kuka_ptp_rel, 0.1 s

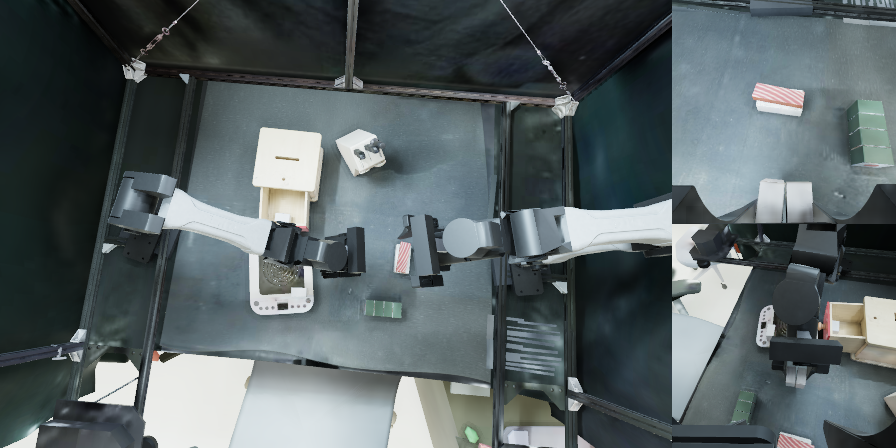R joints 0 71 71 -41 -1 0, -58 -142 261, -14 75 -65, 98 18 -1, 74. L joints 5 116 78 -8 -10 -11, -53 -31 70, 7 -70 -71, -99 -11 1, 44. Camera -149 -10 1048, 18 1 -98, 9 -100 0

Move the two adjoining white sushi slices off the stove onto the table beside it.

L: PTP_REL {A1 0.10, A2 0.57, A3 0.04, A4 0.58, A5 0.13, A6 0.12}
L: GRIP(38.1)
